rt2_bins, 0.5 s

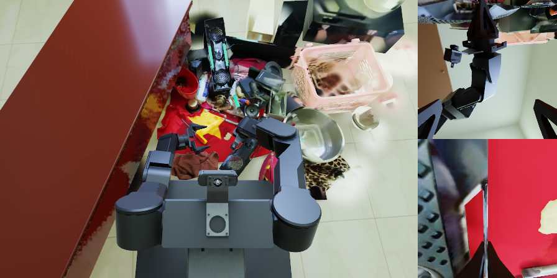R 443 -165 38, -1 -1 -100, 63 77 -2, 3. L 423 25 144, 16 -99 5, 99 16 3, 100. Camera -29 22 1368, 34 -1 -94, -1 -100 0

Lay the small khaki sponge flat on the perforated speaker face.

0 133 135 140 128 128 127 209 128 128 128 128 128 128 0
